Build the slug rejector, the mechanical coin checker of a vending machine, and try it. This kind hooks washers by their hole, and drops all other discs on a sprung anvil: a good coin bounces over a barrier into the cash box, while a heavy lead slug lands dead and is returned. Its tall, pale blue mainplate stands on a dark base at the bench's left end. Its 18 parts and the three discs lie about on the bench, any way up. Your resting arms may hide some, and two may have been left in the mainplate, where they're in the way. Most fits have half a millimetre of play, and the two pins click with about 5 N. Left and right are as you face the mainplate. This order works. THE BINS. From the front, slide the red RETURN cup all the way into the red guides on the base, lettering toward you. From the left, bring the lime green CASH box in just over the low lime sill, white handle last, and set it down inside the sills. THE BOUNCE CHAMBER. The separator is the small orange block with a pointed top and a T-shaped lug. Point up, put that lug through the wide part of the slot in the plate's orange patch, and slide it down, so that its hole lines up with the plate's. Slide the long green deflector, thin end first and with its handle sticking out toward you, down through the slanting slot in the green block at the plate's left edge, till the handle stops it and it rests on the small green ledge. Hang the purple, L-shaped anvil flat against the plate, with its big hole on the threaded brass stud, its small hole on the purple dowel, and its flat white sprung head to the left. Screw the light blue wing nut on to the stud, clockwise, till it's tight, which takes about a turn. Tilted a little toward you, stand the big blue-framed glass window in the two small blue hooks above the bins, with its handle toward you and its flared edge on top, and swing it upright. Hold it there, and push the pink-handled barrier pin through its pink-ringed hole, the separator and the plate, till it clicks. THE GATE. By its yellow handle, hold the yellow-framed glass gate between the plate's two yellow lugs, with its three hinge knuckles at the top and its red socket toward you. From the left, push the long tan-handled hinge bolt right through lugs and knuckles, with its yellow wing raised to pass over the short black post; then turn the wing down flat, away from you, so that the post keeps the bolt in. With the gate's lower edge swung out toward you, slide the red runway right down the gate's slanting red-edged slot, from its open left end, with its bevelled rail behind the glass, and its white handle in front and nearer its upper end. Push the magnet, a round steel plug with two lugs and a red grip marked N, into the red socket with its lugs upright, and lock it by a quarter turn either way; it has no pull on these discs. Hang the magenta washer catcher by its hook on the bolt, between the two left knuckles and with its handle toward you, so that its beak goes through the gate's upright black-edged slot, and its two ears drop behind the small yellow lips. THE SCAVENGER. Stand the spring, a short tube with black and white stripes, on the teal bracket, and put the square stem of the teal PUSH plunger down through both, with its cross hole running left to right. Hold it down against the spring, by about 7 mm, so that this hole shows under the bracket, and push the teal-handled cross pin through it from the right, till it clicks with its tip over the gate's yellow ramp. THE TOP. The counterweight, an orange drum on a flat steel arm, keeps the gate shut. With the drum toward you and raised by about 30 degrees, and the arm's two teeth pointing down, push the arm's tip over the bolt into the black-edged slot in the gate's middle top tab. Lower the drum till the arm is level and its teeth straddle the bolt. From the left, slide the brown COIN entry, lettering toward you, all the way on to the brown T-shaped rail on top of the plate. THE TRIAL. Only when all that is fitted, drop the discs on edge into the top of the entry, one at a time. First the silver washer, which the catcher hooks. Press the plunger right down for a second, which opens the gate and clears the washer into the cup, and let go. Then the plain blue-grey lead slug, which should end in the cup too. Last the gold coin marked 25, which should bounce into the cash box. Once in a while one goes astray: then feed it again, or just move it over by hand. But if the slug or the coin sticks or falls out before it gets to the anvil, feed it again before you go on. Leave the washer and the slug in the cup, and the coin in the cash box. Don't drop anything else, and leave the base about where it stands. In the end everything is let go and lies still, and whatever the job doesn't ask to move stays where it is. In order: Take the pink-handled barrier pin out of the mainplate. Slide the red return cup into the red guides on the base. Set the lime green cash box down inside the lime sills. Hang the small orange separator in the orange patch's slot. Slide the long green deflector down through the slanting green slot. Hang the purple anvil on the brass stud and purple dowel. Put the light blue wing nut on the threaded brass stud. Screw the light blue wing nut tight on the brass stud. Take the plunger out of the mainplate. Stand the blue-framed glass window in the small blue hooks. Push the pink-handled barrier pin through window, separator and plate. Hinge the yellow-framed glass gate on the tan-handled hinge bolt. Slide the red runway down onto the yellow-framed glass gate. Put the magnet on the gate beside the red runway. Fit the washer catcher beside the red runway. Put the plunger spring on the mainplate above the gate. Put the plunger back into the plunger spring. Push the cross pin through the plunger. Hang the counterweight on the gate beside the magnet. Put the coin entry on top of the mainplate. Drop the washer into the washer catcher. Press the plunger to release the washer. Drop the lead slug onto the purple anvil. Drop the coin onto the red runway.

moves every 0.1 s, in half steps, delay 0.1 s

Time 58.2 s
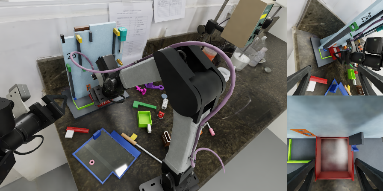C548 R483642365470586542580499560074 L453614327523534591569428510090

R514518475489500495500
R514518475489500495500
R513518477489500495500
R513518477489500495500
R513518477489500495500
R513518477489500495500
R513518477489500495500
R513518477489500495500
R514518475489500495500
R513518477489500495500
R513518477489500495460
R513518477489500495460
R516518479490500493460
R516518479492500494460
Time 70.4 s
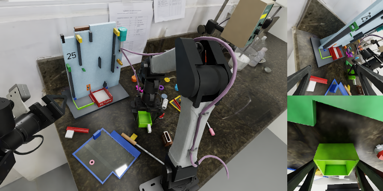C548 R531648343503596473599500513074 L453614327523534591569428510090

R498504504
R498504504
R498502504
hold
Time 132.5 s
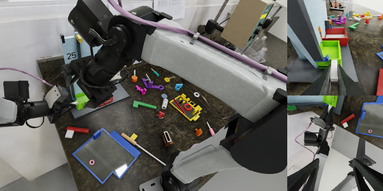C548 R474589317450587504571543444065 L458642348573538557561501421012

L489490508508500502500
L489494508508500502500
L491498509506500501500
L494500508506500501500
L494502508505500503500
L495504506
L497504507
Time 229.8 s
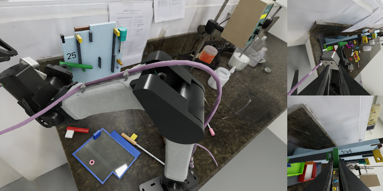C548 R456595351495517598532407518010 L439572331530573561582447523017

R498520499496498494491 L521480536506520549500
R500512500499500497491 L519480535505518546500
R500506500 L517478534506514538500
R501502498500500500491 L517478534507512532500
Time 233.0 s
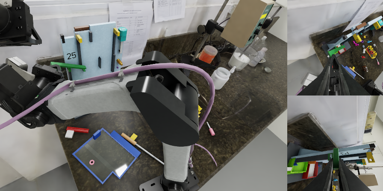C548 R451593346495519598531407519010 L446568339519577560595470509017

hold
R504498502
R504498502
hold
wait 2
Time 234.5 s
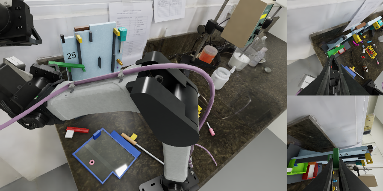C548 R448592344492517598529406519010 L446568339519577560595470509017

R462486467501486498491
R463486471500488500491
R459484474499492502491
R459490479
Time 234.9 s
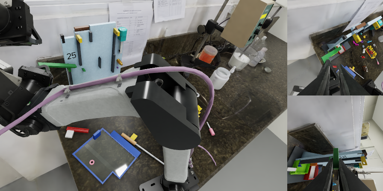C548 R444589340486516598528406520010 L446568339519577560595470509017

R467496485
R476506489
R481510493498500499491
R481512493499500502491
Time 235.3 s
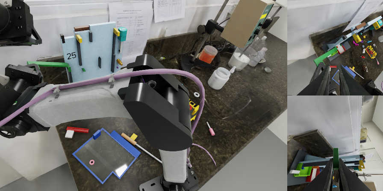C548 R439589338485517597527406521010 L446568339519577560595470509017

R483510494
R488510497
R494510499
R496506500
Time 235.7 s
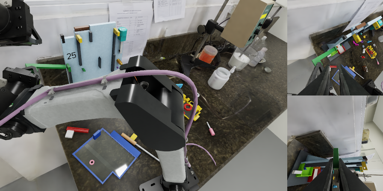C548 R438591338484517597527406521010 L446568339519577560595470509017

R496506500
R496508498
R498508499
R498510499
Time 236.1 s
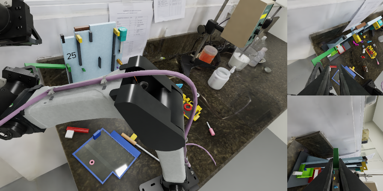C548 R438590338484517597528406521010 L446568339519577560595470509017

R498510499
R498508499
R500506500
hold
hold
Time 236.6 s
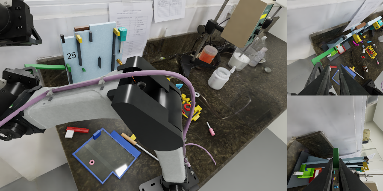C548 R437591338484517597528406521010 L446568339519577560595470509017

hold
R504506502
R505510503
R505510503
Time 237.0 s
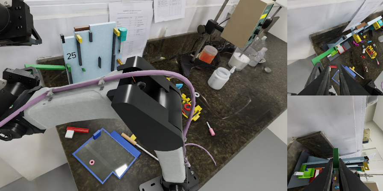C548 R438592338484517597528406521010 L446568339519577560595470509017

R504504502
hold
hold
hold
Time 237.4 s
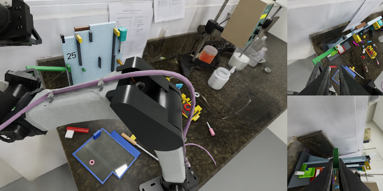C548 R438593338484517597529407521010 L446568339519577560595470509017

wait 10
R501496503
R503494504
R503494504
R502492501
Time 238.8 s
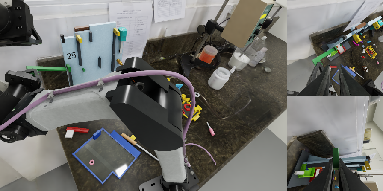C548 R438593338484517597528406521010 L446568339519577560595470509017

R502492501
R501490503
R501490503
R501490503
R500490500
R500490500
R501492503
R501492503
R502492501
R500494500
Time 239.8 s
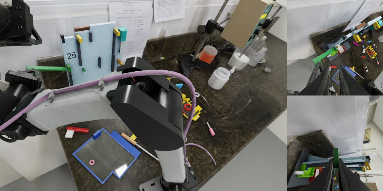C548 R438593338484517597528406521010 L446568339519577560595470509017

hold
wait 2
R501500503
R502500505
R504500506
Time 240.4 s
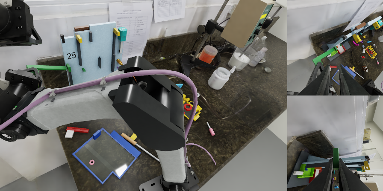C548 R438592338484517597528407521010 L446568339519577560595470509017

R506500507
R505502504
R505502503
R504502500
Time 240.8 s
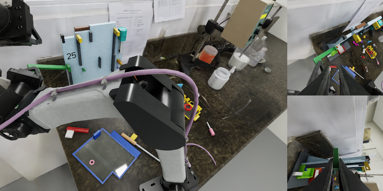C548 R439592339484517597529407521010 L446568339519577560595470509017

R505502498
R507502499
R507502499
R506502501
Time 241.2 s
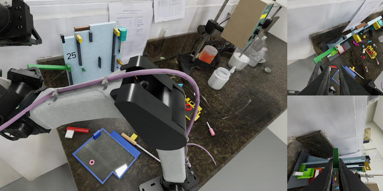C548 R439592339483517597529407522010 L446568339519577560595470509017

R505502503
R505502503
R505502504
R506504505
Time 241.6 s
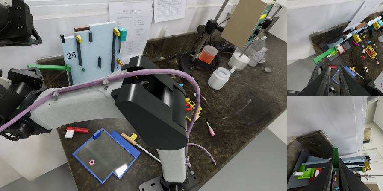C548 R439592339483517597529407522010 L446568339519577560595470509017

R508504506
R508504506
R508502506
R508502506
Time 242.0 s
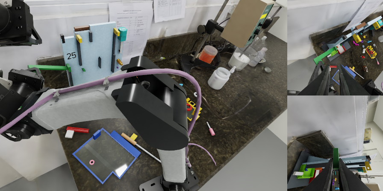C548 R439592339482517597529407522010 L446568339519577560595470509017

R508502506
R508502506
R508502506
R508502506
R506502505
R506502505
R506502505
R506502505
R506502505
R506502505
R506502505
R506502505
R506502505
R505502504
R502500501
R496498498
R494496495
R495496496
R497494496
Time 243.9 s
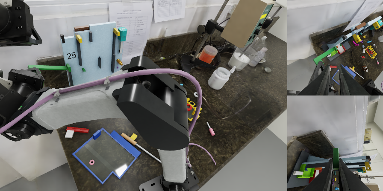C548 R439592339482518597528407523010 L446568339519577560595470509017

R496494498
R496494498
R496496498
R496494498
R496494498
R496496498
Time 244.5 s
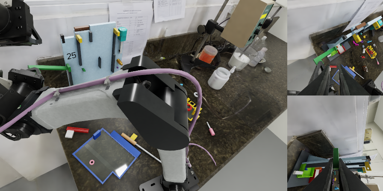C548 R440592340484518597528406522010 L446568339519577560595470509017

R493496492
R488492488
R487492490
R489492490
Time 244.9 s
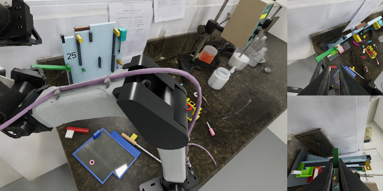C548 R440593340485518597527406522010 L446568339519577560595470509017

R491492491
R493492492
R492492494
R494492495
R494492495
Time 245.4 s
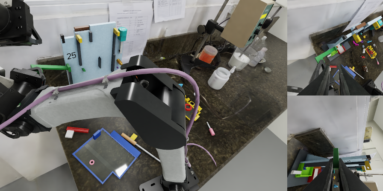C548 R440593340485518597527406521010 L446568339519577560595470509017

R495494496
R497496496
R496496498
hold
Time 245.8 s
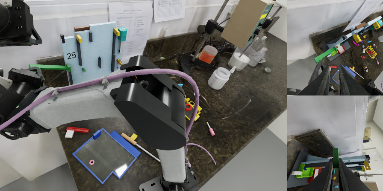C548 R439592339485517597528406521010 L446568339519577560595470509017

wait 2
R496498498
R495500497
R496500500
hold
R501508503
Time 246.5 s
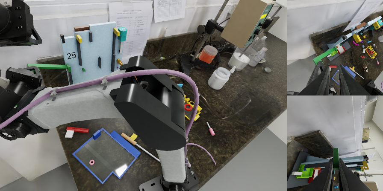C548 R439589339486515598530407519010 L446568339519577560595470509017

R504522502495496496491
R501528498494494495491
R501528498494492495491
R503528499494492495491
R504530497494492495491
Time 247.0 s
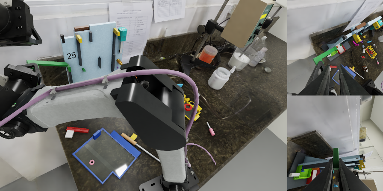C548 R439589339487514598530406518010 L446568339519577560595470509017

R503528499494494495491
R502524501494494495491
R501524503493494497491
R501524503493494497491
R503524504493492497491
R505526503493492497491
R504526502493492497491
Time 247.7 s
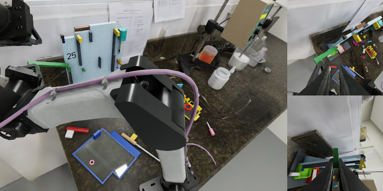C548 R439589339487514598530406518010 L446568339519577560595470509017

R502524501493492497491
R502522501493492497491
R502522501493492497491
R502524501493492497491
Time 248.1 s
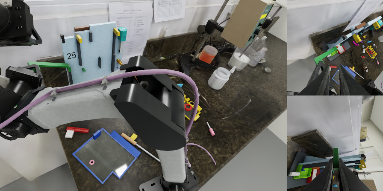C548 R440590339487514598530406518010 L446568339519577560595470509017

R502524501495492497491
R499524502495494496491
R498524504495496496491
R498524504496498494491
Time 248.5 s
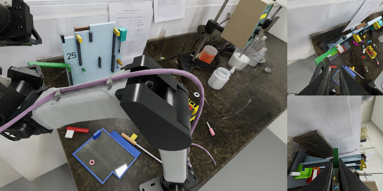C548 R440589339484515598530407519010 L446568339519577560595470509017

R498522504496498494491
R494516499496498494491
R488508497496498494491
R488514497
R487520499
R487518499
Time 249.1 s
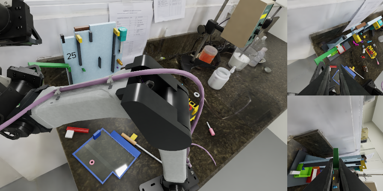C548 R440590339484516597528406520010 L446568339519577560595470509017

R487518499
R487518499
R487518499
R487518499
R487518499
R489518499
R490516498
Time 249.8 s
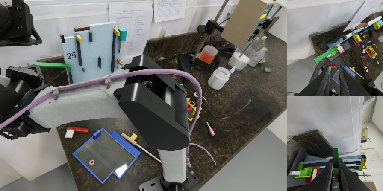C548 R439590339485516598528406519010 L446568339519577560595470509017

R492516498
R493516497
R491520496
R487524494
R489524495
R489524495
R490524493
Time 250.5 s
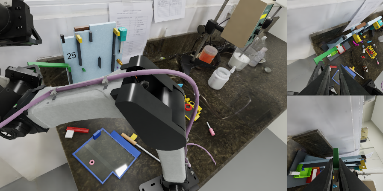C548 R439590339486515598528406519010 L446568339519577560595470509017

R490524493
R490524493
R490522493
R490524493
R490524493
R489524495
R489524495
R489524495
R490524493
R490524493
R490524493
R490524493
R489524495
R489524495
R490524493
R489528495
R488532497
R487532499
R489534499496496500491
R490534498496494498491
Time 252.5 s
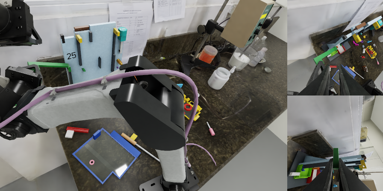C548 R439590339487514598530406518010 L446568339519577560595470509017

R490534498495494497491
R493534497495494497491
R494536495495494496491
R496536494495494496491
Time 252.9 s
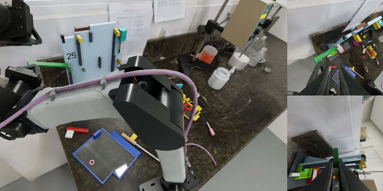C548 R439590339487514598530406517010 L446568339519577560595470509017

R496536494495494496491
R495536496495494496491
R495538496494492495491
R495538497494492495491
R494538499494492495491
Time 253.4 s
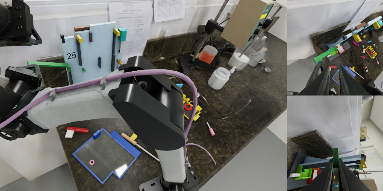C548 R439590339487514598531407517010 L446568339519577560595470509017

R497538501494492493491
R500540500494492493491
R500540500494492493491
R500540500494492495491
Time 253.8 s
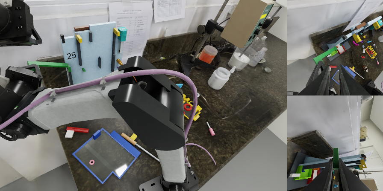C548 R439590339487513598532407517010 L446568339519577560595470509017

R499540502493494492491
R499540502493494492491
R499540502493494492491
R497540501493494492491
R497538501493492492491
R499538502493494492491
R495532496493494492491
R491526491493492492491
R491524491492494494491
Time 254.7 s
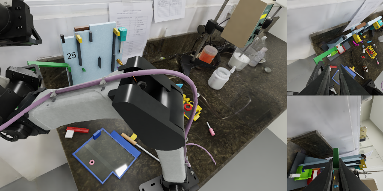C548 R439590339487513598531406517009 L446568339519577560595470509017

R491524491494494495491
R492524494495494496491
R492524494495494496491
R492524494495494496491
